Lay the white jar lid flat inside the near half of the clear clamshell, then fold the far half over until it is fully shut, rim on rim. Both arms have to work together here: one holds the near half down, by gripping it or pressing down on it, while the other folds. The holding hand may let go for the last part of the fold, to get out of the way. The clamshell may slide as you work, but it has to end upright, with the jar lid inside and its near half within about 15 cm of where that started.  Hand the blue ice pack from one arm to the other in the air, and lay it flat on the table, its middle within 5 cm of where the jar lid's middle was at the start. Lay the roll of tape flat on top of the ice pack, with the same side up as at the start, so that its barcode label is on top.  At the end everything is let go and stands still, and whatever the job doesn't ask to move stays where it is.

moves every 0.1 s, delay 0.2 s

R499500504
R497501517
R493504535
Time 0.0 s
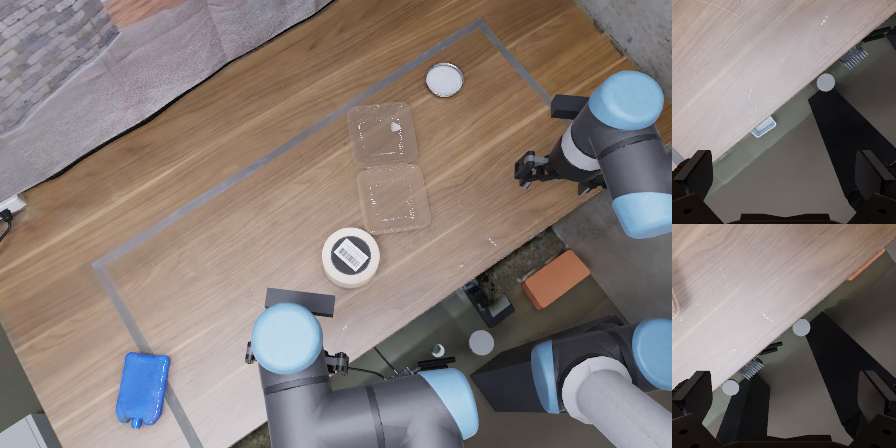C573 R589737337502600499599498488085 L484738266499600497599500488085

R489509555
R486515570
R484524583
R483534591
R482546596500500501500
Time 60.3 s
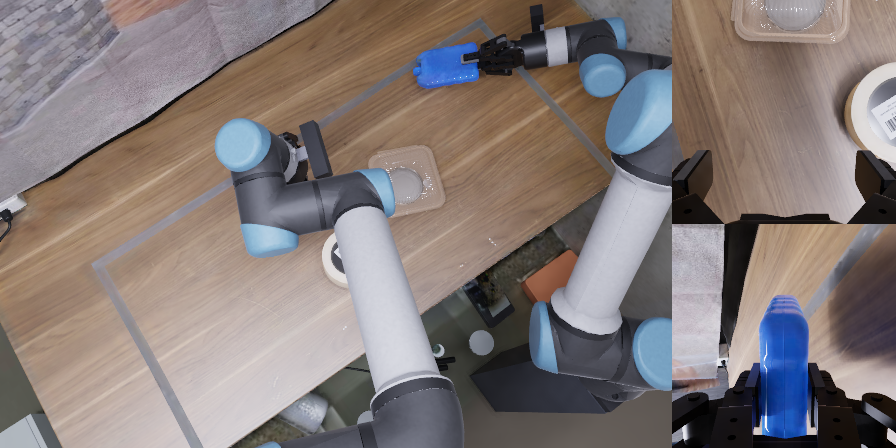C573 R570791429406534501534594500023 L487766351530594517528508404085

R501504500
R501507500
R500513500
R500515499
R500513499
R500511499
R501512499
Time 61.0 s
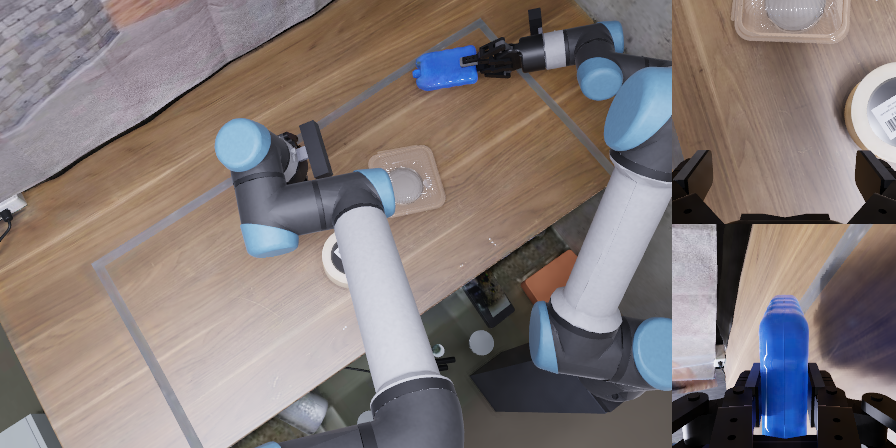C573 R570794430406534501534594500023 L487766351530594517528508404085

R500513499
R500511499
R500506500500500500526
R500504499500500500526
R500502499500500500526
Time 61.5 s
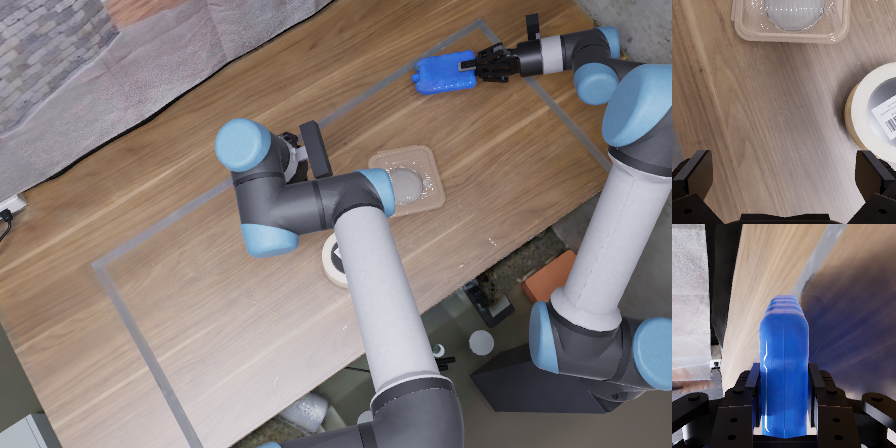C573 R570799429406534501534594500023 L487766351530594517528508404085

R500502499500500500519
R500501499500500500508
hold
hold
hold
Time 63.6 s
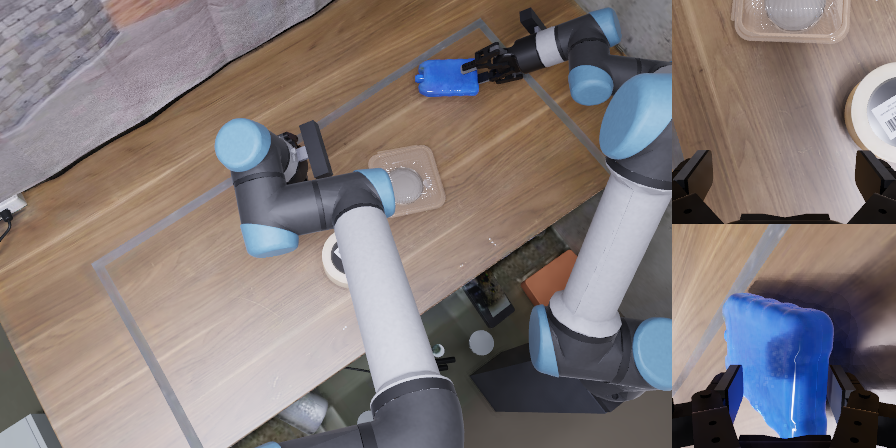C573 R575803429421561501561579499050 L487766351530594517528508404085

R511488501500500500510
R509484501500500500510
R507481501500500500510
R507482501501500499510
R507481502501500499510
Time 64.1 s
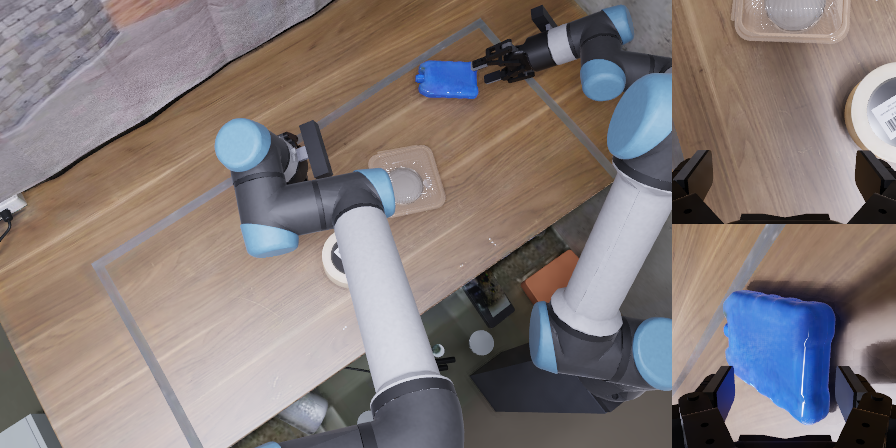C573 R580800429421561500561579499060 L487766351530594517528508404085

R507481502501500499509
R505480501501500500516
R502480501501500500515
R501479501501500500516
R501479501500500500507
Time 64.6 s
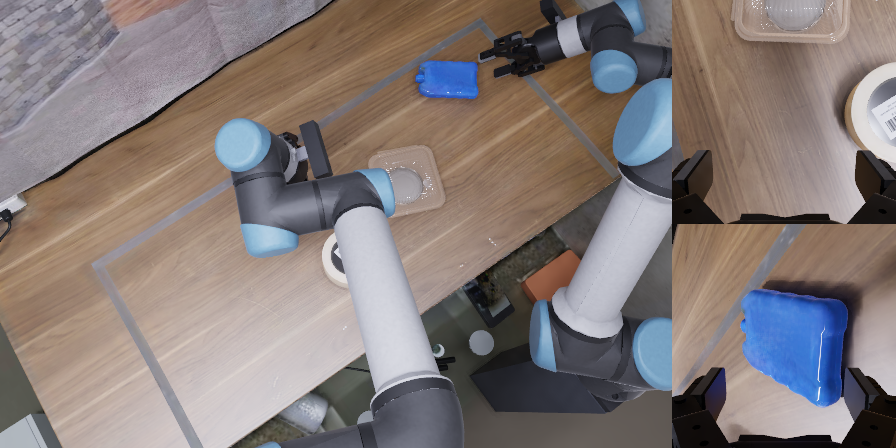C573 R582793429421561501561579499074 L487766351530594517528508404085

R501479501
R501479501
R501479501
R501481501
R501487502
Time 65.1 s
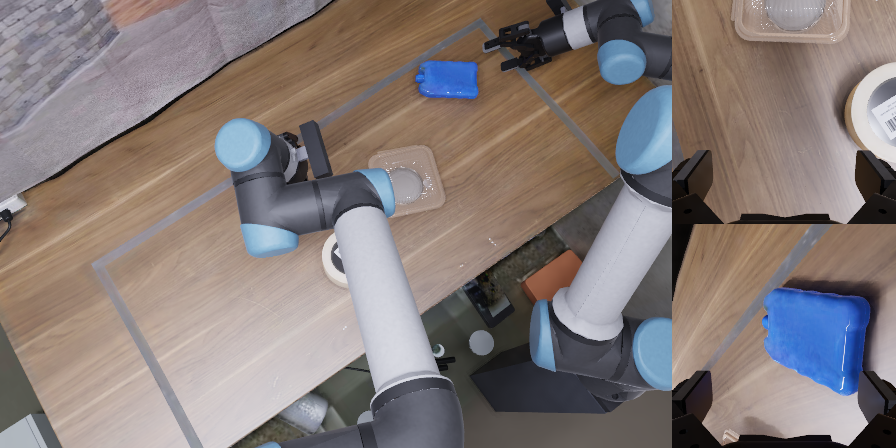C573 R582786429421561500561579499085 L487766351530594517528508404085

R500493501
R500495501
R500496501
R500496501
R500496501
R500497500
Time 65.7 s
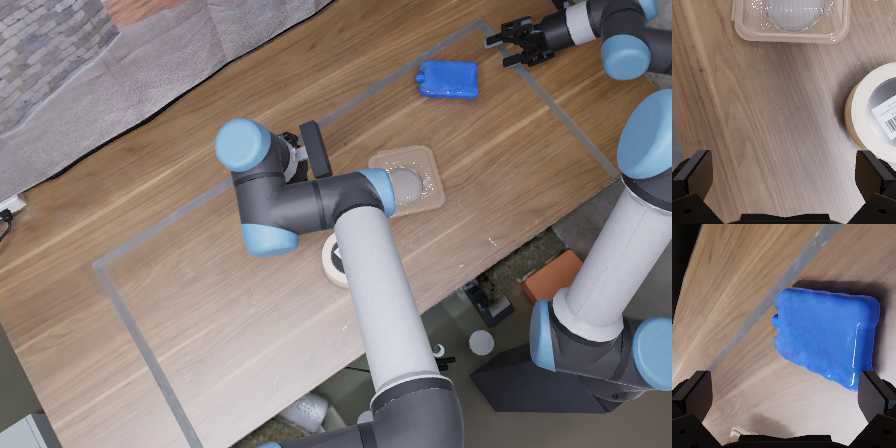C573 R582783429421561501561579499085 L487766351530594517528508404085

hold
hold
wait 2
L500505496500499499500
L500518485500495497500
L500536469500491494500
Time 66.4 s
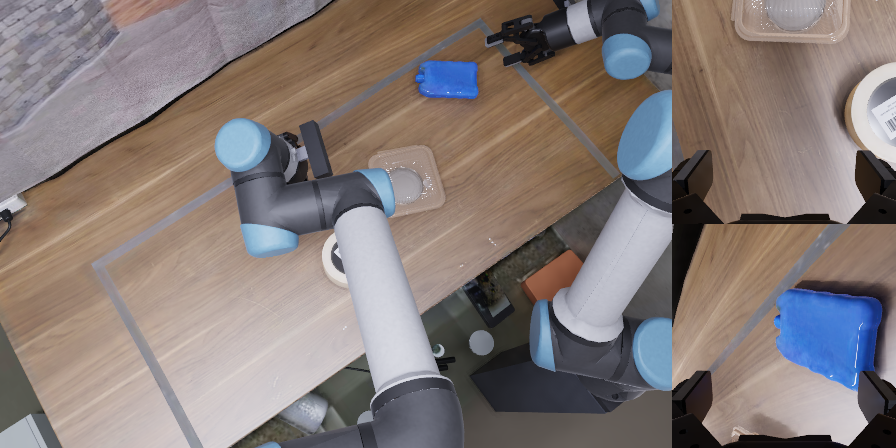C573 R582782429421561501561579499085 L487766351530594517528509404085

L502549453500487492500
L505554441500485490500
L509552434500484490500
L512545434500485490500
L512534442500488492500
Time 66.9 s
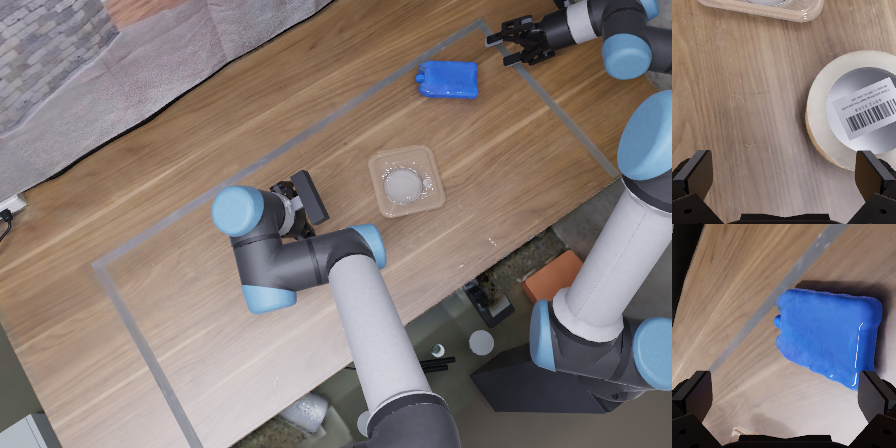C573 R582782429421561501561579499085 L488783333536590523544505410085

L509521460499492494500
L505509481499496497500
L502503495
hold
hold
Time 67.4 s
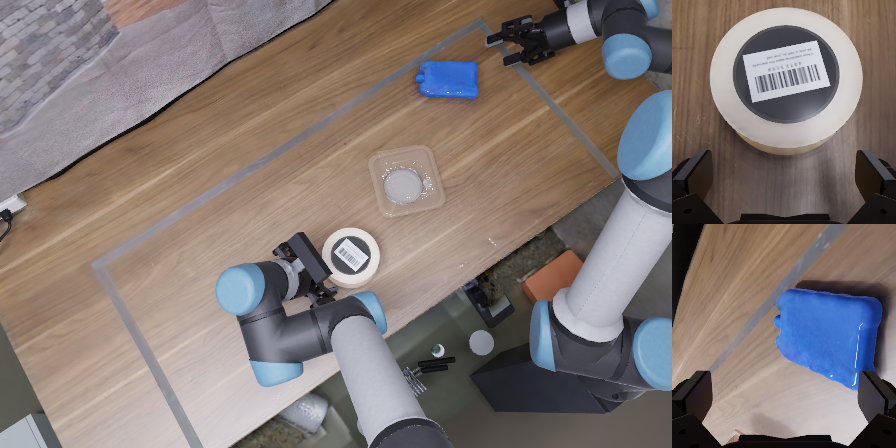C573 R582782429421561501561579499085 L492795315541587528557500418085

L501501499
L501501499
hold
R497500498501498499500
R489500493504495499500
R477500484507490498500
R465500474511484497500
R455500465515478496500
R448500456519474496500
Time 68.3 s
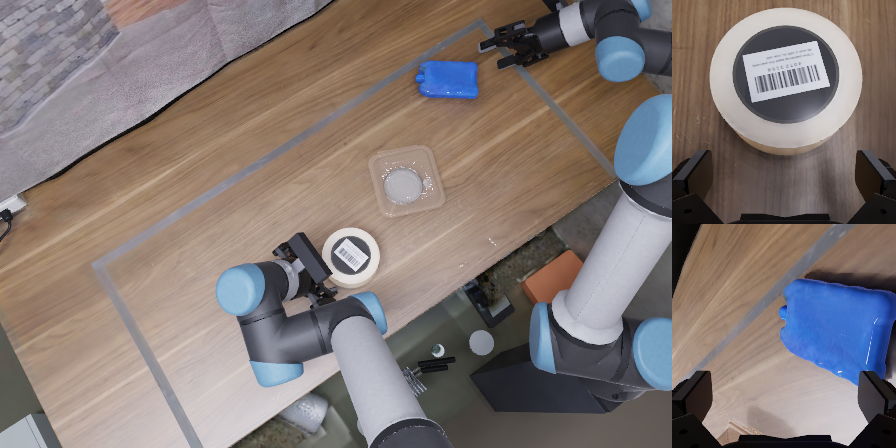C573 R577782425422563498562578508085 L492795315541587528557500418085

R443501448521470496500
R441501441523467496500
R441501435524464497500
R444501429525462498500
R448502425525461499500
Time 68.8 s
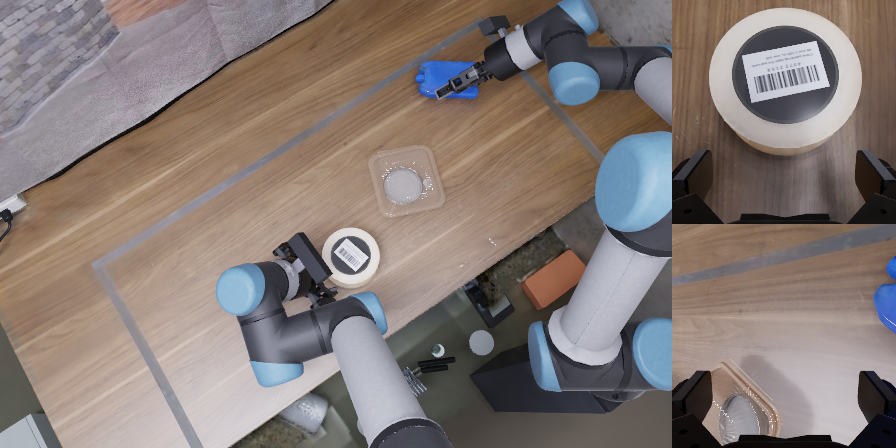C573 R553782403431570485552564557085 L492795315541587528557500418085

R453503423525460499500
R458503423524460500500
R464502424523460501500
R471502427521462502500
R477503433519465502500
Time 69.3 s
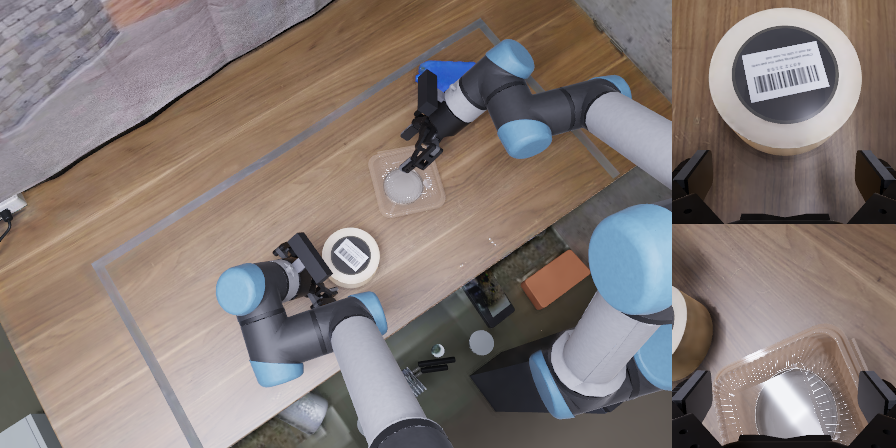C573 R531783369445580475504532595085 L492795314541587528557500418085

R483503440516468502500
R487502448514472503500
R491502457511477503500
R494502468509483502500
R496501481505490501500
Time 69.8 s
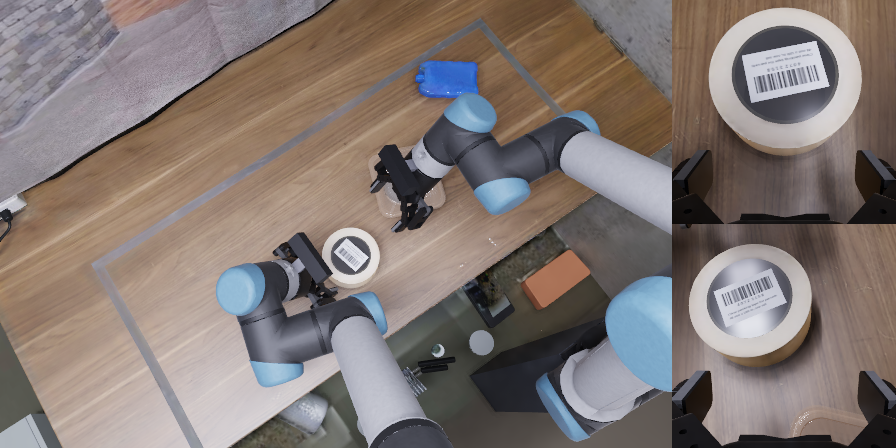C573 R522784340456585471454506589085 L492795314541587528557500418085

R498500492503495500500
hold
hold
hold
hold
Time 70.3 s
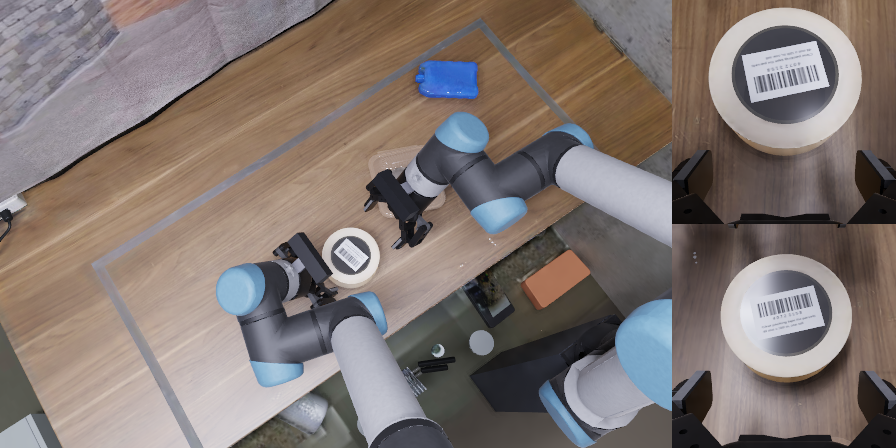C573 R520785333459587472443500582085 L492795314541587528557500418085

R499506501 L500502500
R499512500 L501504500
R499517500 L501505501
R499518499 L501505501
R499516499 L501504501
R500517498 L501504501
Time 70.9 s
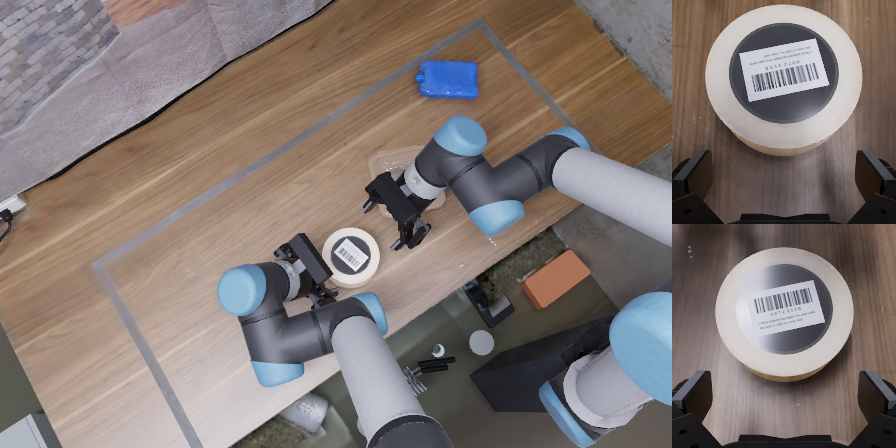C573 R520788334459587472443500582085 L492796314542587528557499418085

R500517499 L501504502
R500519499 L501505502
R499518499 L501505501
R499517498 L500504501
R500512498 L500502501
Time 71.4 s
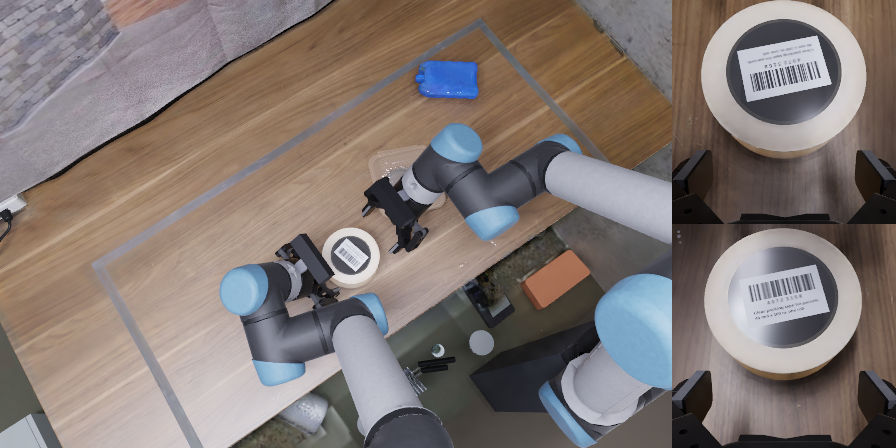C573 R520795334459587472443499582085 L493798315542587528557499418085

R500510498499500500494 L500505501501500501494
R499510498499500500494 L501507502501500501494
R498512498499500500494 L501510502500500501495
R499512498 L501508502
R499511498 L500508502
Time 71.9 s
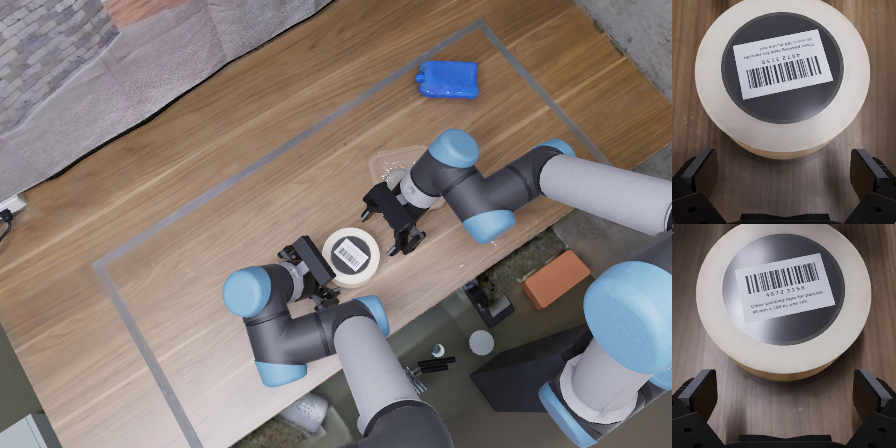C573 R519799333459587472443500582079 L494801315541587528557500418079

R499510498 L500506502
R499509498 L500506502
R500509498 L500505501
R500508498 L500505501
R499507498 L501504502
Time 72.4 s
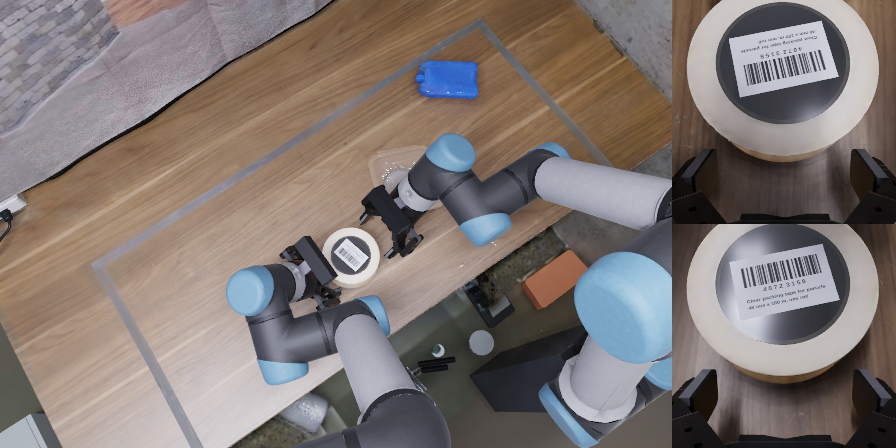C573 R519803333459587472443500582078 L494804315541587528557499418079

R498506497 L501503502
R498506497 L501503502
R499506498 L500502502
R499505498 L501502502
R499505498 L501502502
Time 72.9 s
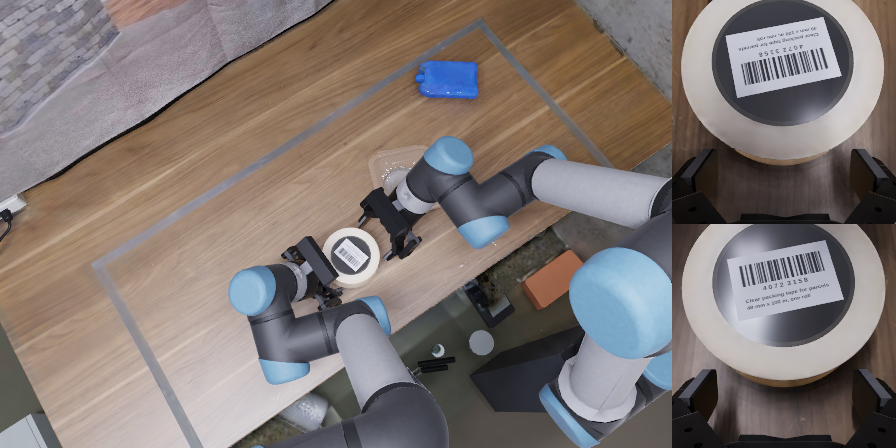C573 R518805332459587472443500582078 L495806316541587528557499418079

R499505498 L501502502
R499505498 L500501502
R498504497 L501500502
R498503497 L501500502
R498503497 L501500503
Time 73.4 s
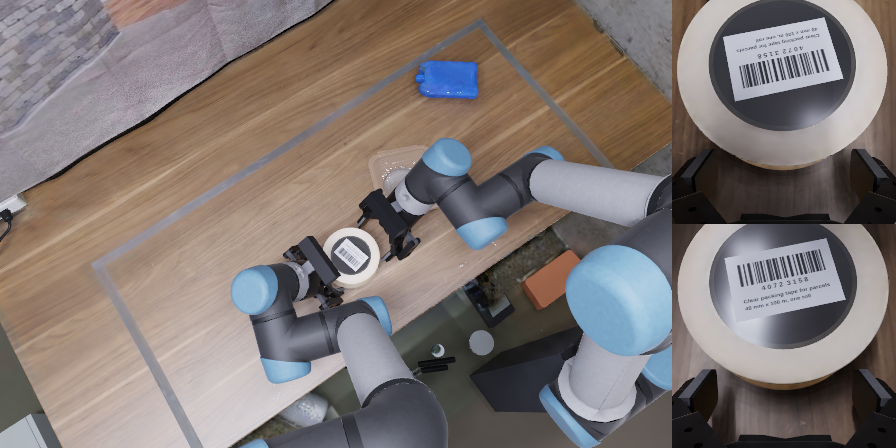C573 R517806332459587472443500582078 L496807316541587528557499418079

R498502498 L501500503
R497502498 L501500503
R497502498 L501500503
R497503498 L502500503
R498502499 L502499502
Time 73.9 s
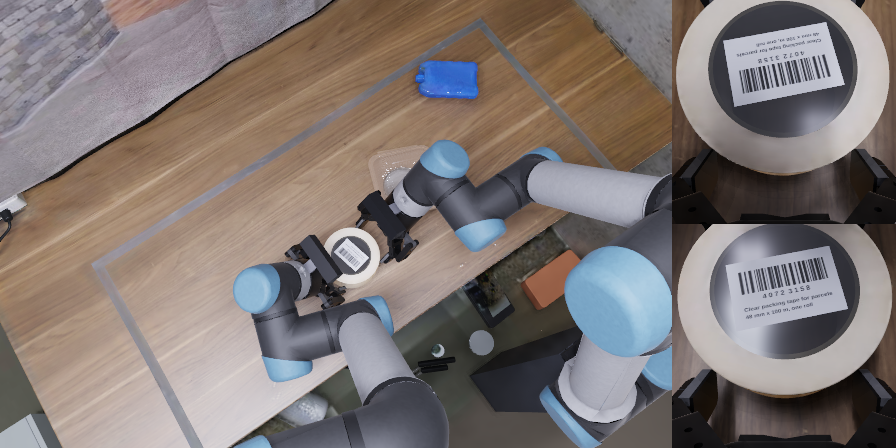C573 R517806331459587472443500582079 L496807317541587528557499418079

R498502499 L502499502
R499502499 L502499502
R499502499 L502499502
R499502499 L502499502
R499502499 L502499502
R499502499 L502499502
R499502499 L502499502
R499502499 L502499502
R499502499 L502499502
R499502499 L502499502
R499502499 L502499502
R499502499 L502499502
R499499498 L502497502
R499496498 L502496501
R498491498 L502490501
R498487499 L502484502
R498483499 L502480503
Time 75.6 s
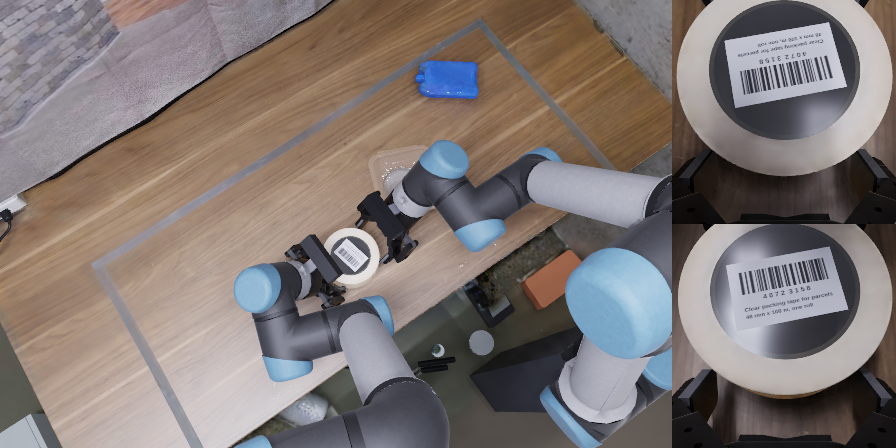C573 R516805331459587472443500582079 L496807317541587528557499418079

R498482500 L502480503
R498482500 L502480503
R498482500 L502479503
R498487500 L502484504
R497492500 L501490504
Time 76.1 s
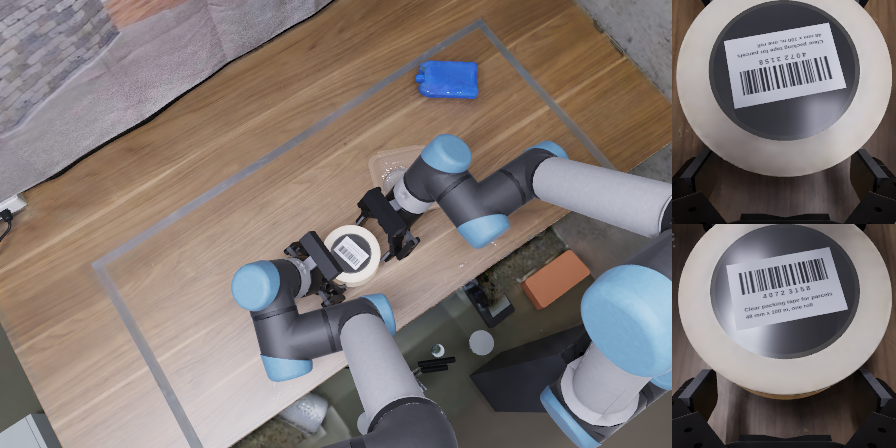C573 R517799330459587471443501582079 L496800316541587527557499418079

R497497500 L501495504
R498498500 L502495503
R498498500 L502495503
R498498500 L502496503
R498498500 L502496503
R498498500 L502496503
R498498500 L502496503
R498498500 L502496503
R498498500 L502496503
R498498500 L502496503
R498498500 L502496503
R498498500 L502496503
R500495504 L504492507
R502491508 L506489511
R503487511 L508485514
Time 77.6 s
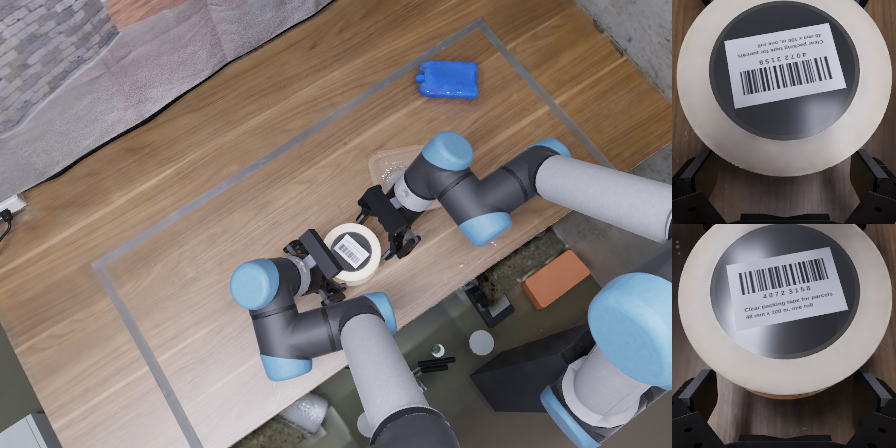C573 R517796331459587471443501582079 L496798317541587527557499418079

R504487511 L508485515
R503488510 L507485514
R503488510 L508485514
R503488510 L508485514
R504487511 L508484515
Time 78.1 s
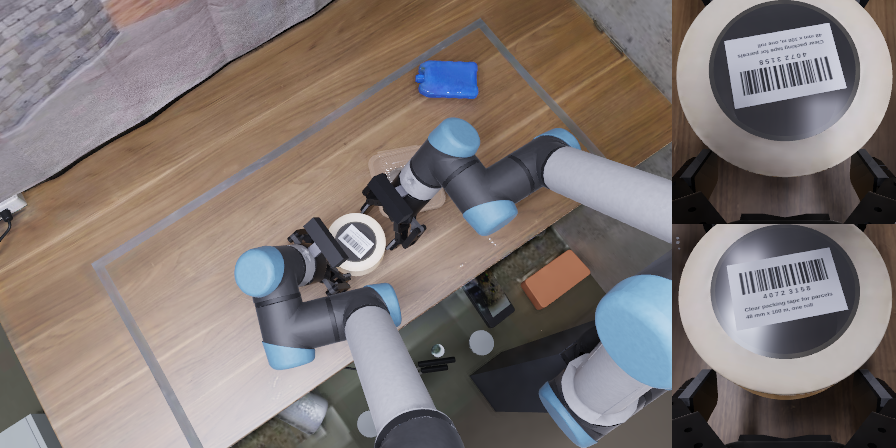C573 R519792335459587471443501582079 L499794321541587527557499418079

R504487512 L508484515
R503488511 L508484514
R504488511 L508485514
R504489511 L508485514
R504488512 L509485516
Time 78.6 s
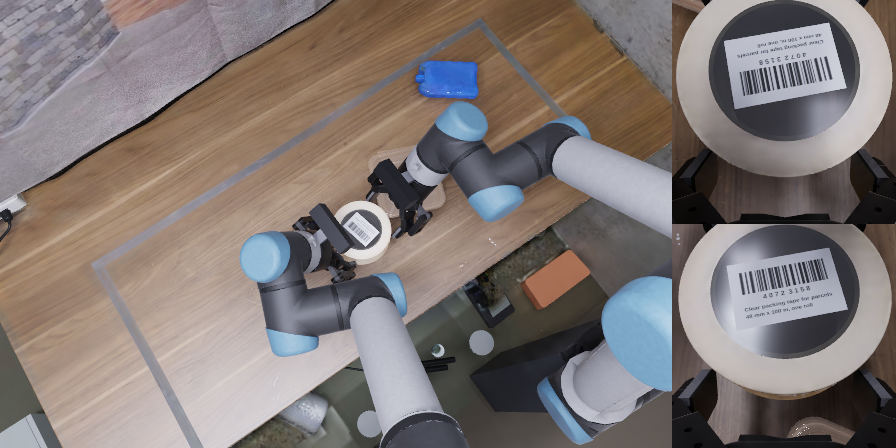C573 R522787340459587471443501582079 L501789326541587527557499418079

R504489512 L509485516
R504490511 L509486514
R504493511 L509490515
R505496513 L510492516
R506497515 L511494519
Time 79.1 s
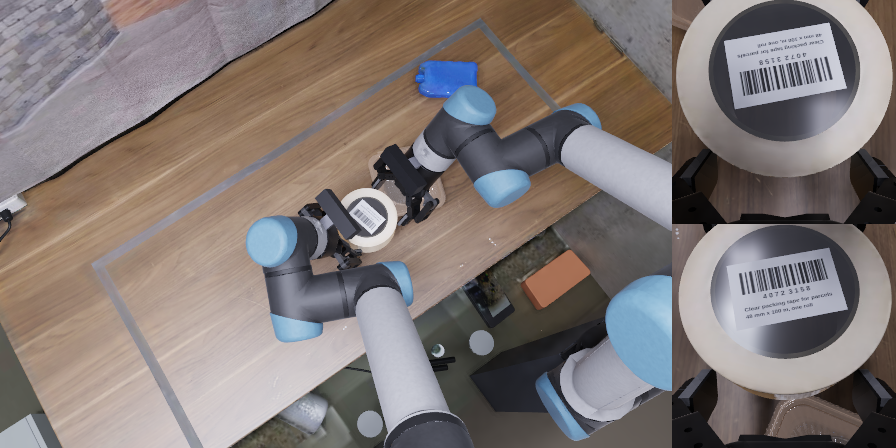C573 R524783345459587471443501582079 L504785331540587527557499418079

R506499515 L511494518
R505499513 L510496517
R505500513 L510496517
R506500514 L511496518
R506501515 L511496518
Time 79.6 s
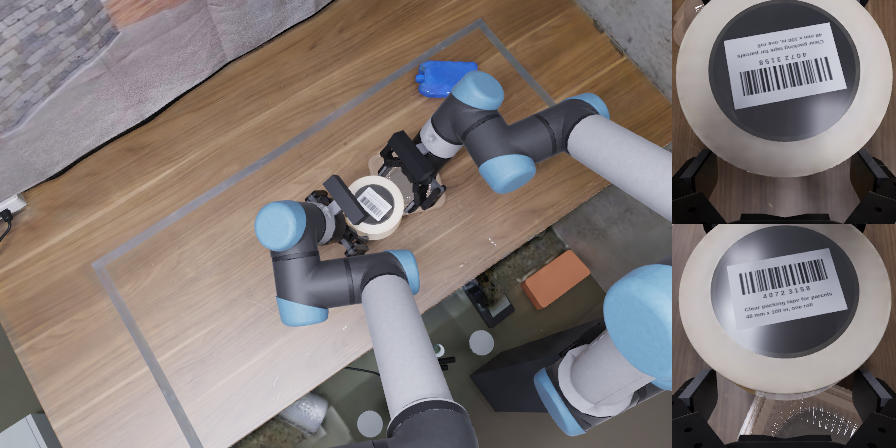C573 R528782351459587472443500582079 L507784337540587527557499418079

R506501514 L511496518
R505502513 L510496517
R506501514 L511496517
R506502514 L511496518
R506501515 L511496518
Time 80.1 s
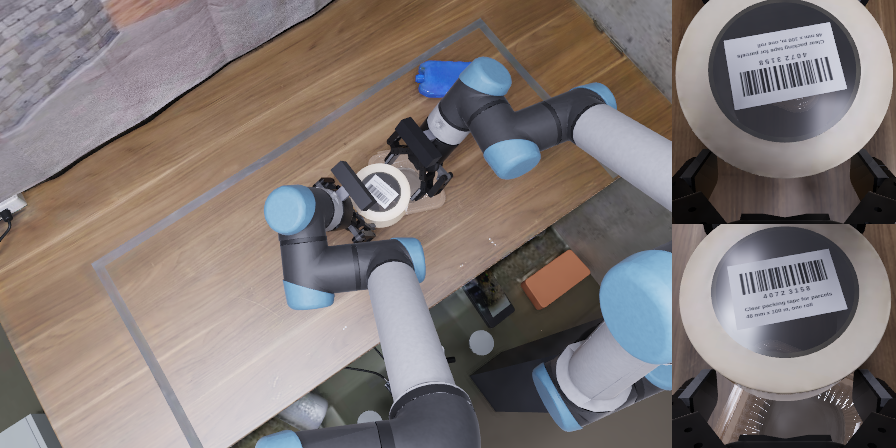C573 R531782357459587472443500582079 L510784343540587527557499418079

R506501515 L511497518
R505501513 L511496517
R506501513 L511497517
R505502513 L511496517
R506502514 L512496518
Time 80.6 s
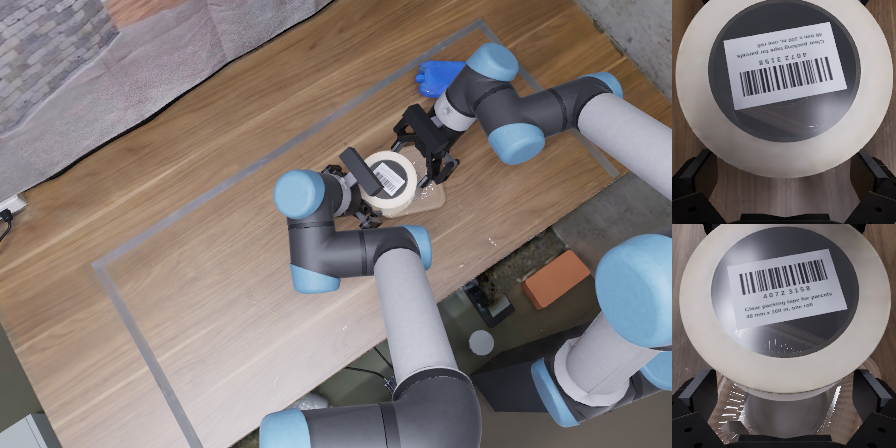C573 R534782364459587472443500582079 L514784350540587527557499418079

R506502514 L511496518
R506501513 L511496517
R505502513 L511496517
R506502513 L511496517
R506502514 L512497518
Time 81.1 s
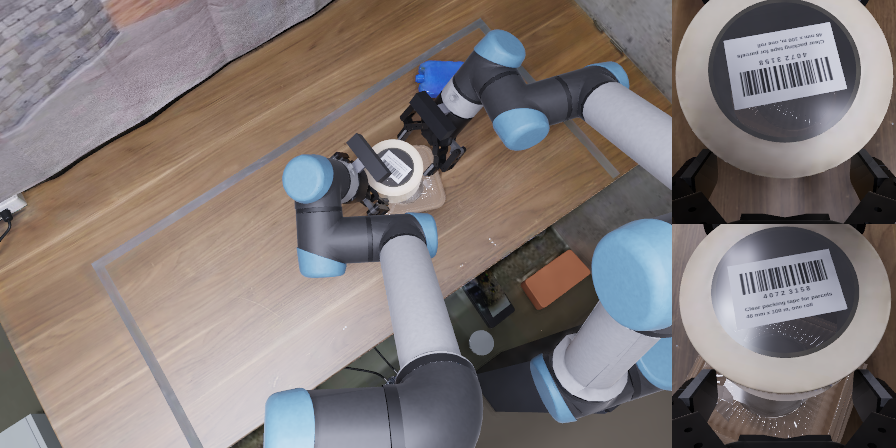C573 R538782370459587472443500582079 L517784356540587527557499418079

R506502514 L512497518
R505502513 L511497516
R505502513 L511496516
R506501513 L512496517
R506502514 L512496518
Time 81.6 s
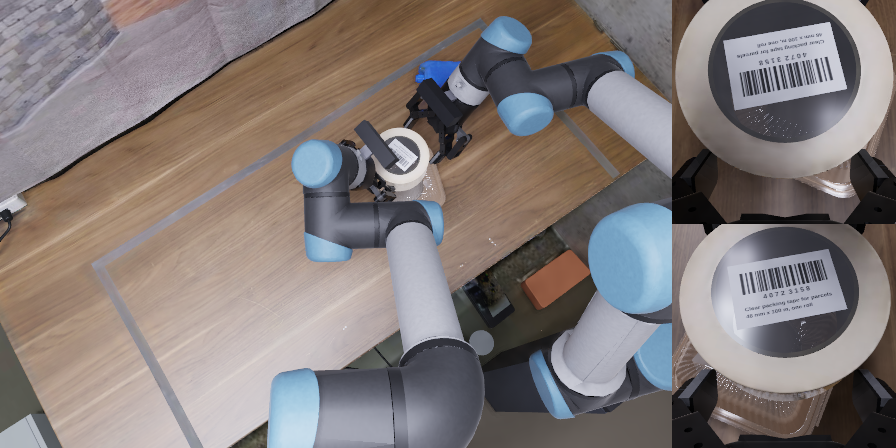C573 R541782376459587472443500582079 L521784362540587528557499418079

R506502514 L512496517
R505502513 L511496516
R506502513 L512496517
R506502513 L512497517
R506502514 L513497517
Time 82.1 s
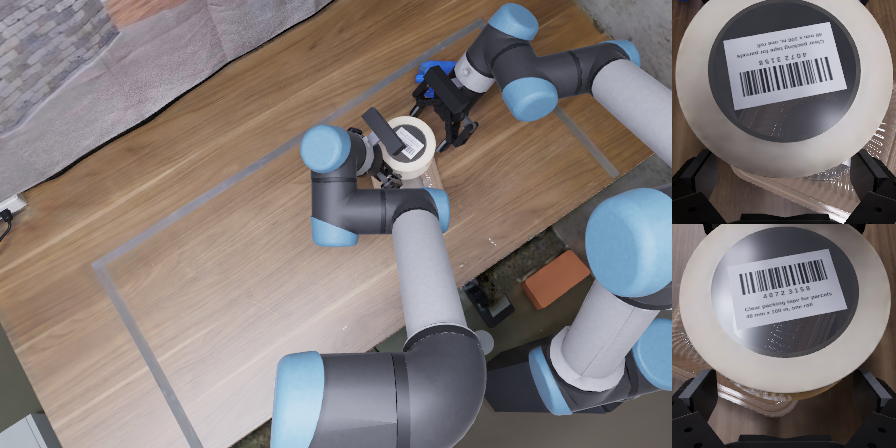C573 R544782383459587472443500582079 L524784369540587528557499418079

R506502514 L512496517
R506502513 L512496516
R506502513 L512496516
R506502513 L512497517
R506502514 L512497517
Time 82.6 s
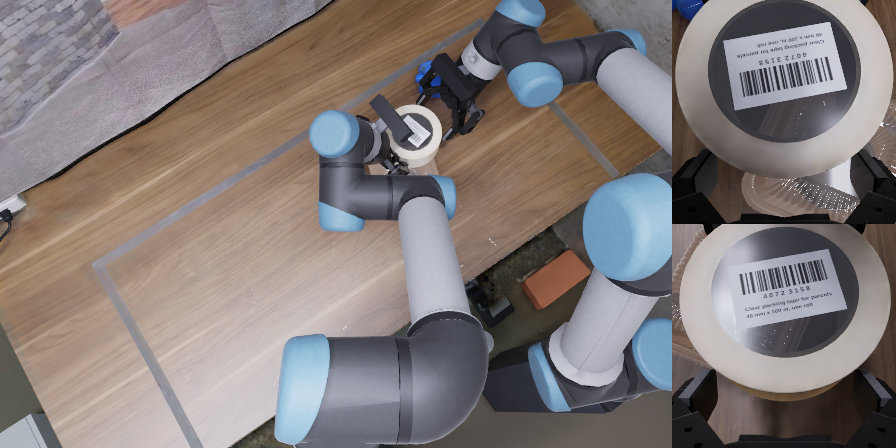C573 R548782389459587472443500582079 L528784375540587528557499418079

R506502514 L512497517
R505503513 L511496516
R505503513 L512496516
R506503513 L512496516
R507502514 L513496517
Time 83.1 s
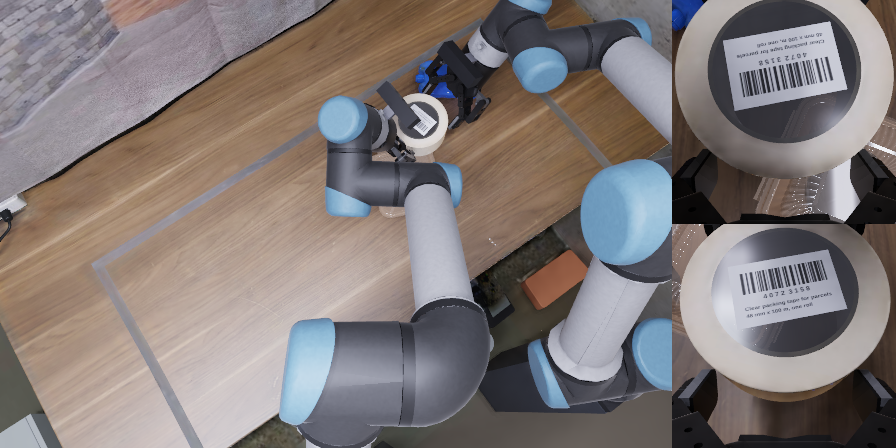C573 R551782395459587472443500582079 L531784381540587528557499418079

R506502514 L513496518
R505502513 L512496516
R505503513 L512497516
R506504513 L512498516
R506505514 L513499517
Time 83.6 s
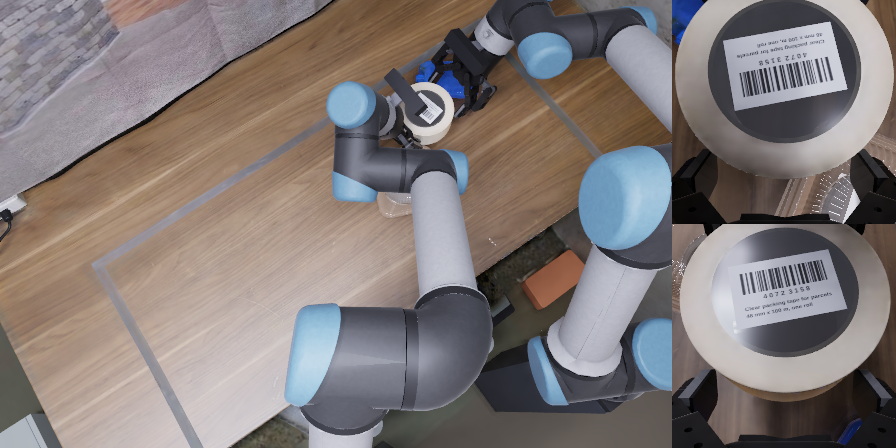C573 R555782402459587472443500582079 L534784388540587528557499418079

R506505514 L513499517
R505505512 L512498515
R505506512 L512499515
R505507512 L512501515
R506508513 L512502516
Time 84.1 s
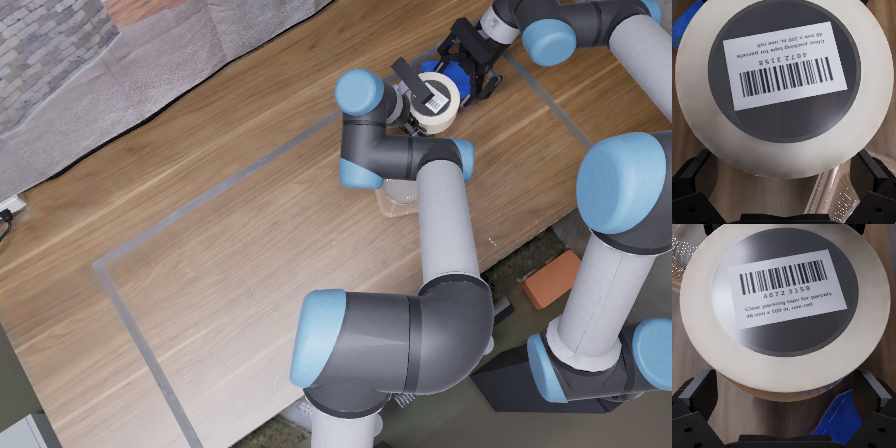C573 R558783408459587472443500582079 L538785394540587528557499418079

R506508513 L512502516
R505508512 L512502515
R505508512 L512502515
R505508512 L512502515
R506508513 L512502516
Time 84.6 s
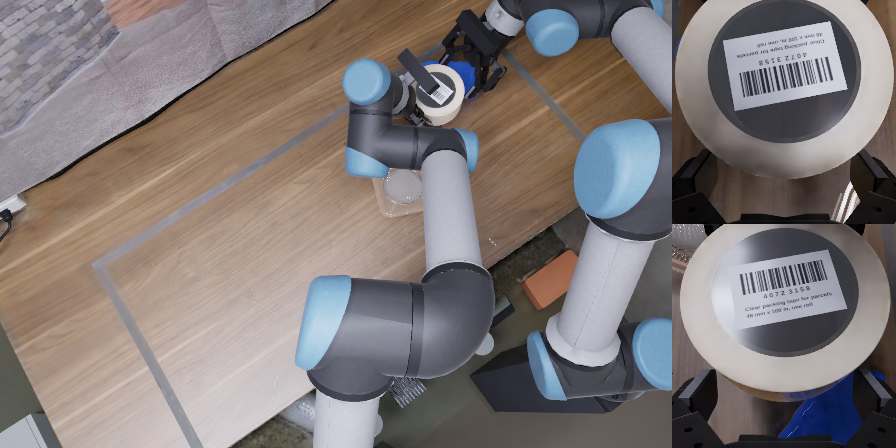C573 R561785413459587472443500582079 L541787399540587528557499418079

R506508513 L512502516
R505508512 L512501515
R505508512 L512502515
R505509512 L512502515
R506509513 L512502515
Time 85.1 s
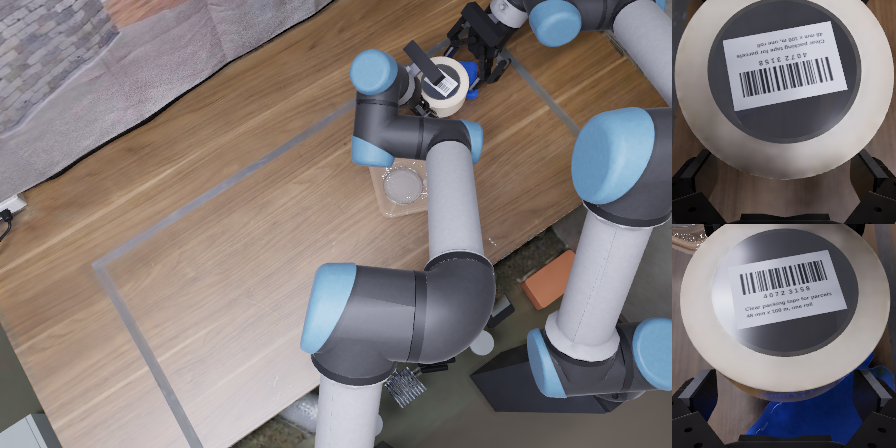C573 R564787420459587472443500582079 L544790406540587528557499418079

R506509513 L512502515
R505508512 L512501515
R505508512 L512502515
R505508512 L512502514
R505509511 L512502514
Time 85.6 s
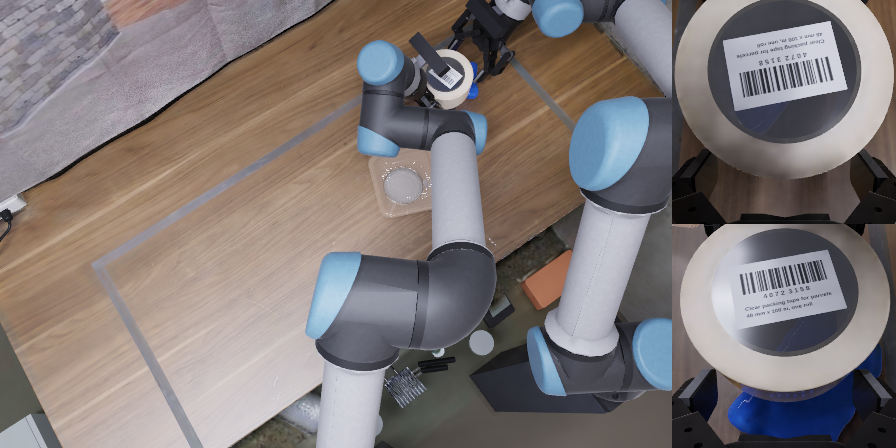C573 R568790426459587472443500582079 L547792412540587528557499418079

R505508510 L511501513
R504508509 L510501512
R503507508 L510500510
R501506505 L508499507
R501506504 L508499507
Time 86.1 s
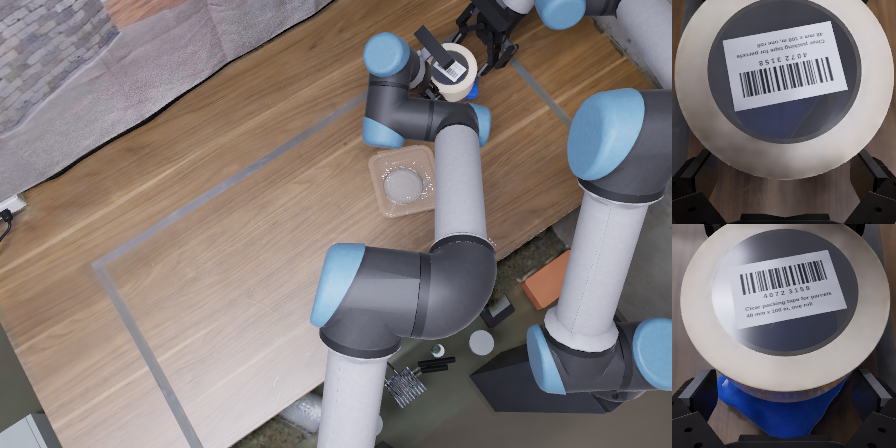C573 R570792431459587472443500582079 L550795417540587528557499418079

R501507504 L508500507
R502508505 L508501508
R501508504 L508501507
R501507504 L508500506
R501507503 L507500506
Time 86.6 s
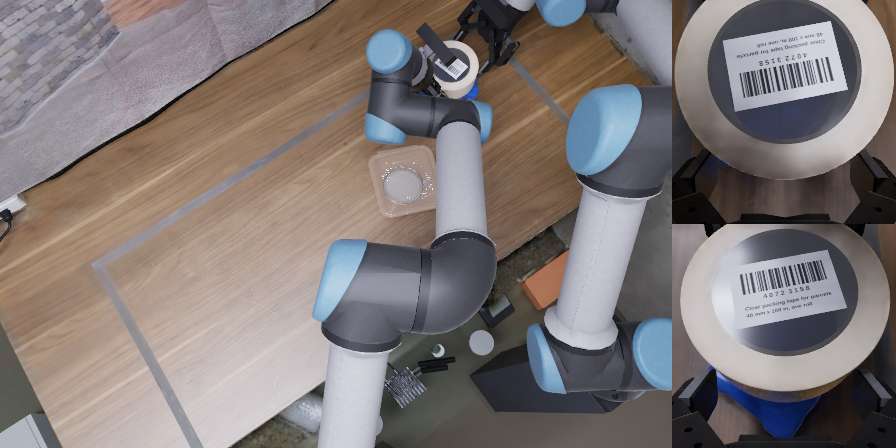C573 R572793433459587472443500582079 L551796419540587528557499418079

R501506503 L507499505
R500506502 L507499505
R500506502 L507499505
R500506502 L506499505
R500506501 L506499503
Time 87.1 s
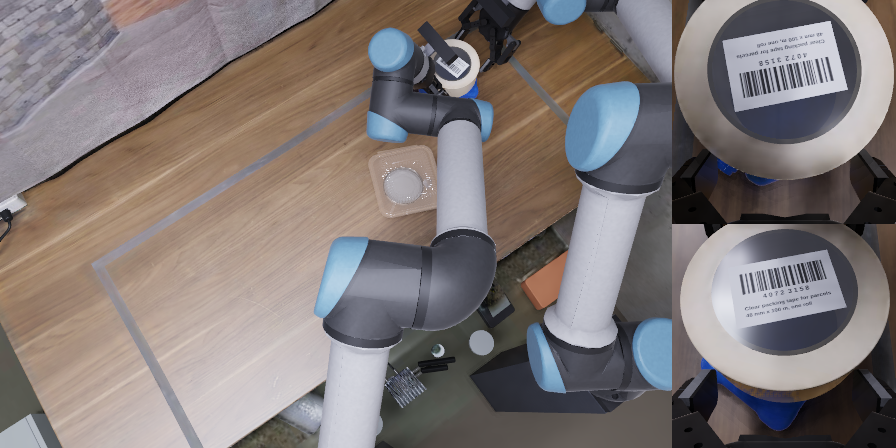C573 R573795435459587472443500582079 L552798421540587528557499418079

R499506500 L505498502
R499506500 L505499502
R499507500 L505499502
R499507500 L505500502
R499507500 L505499502
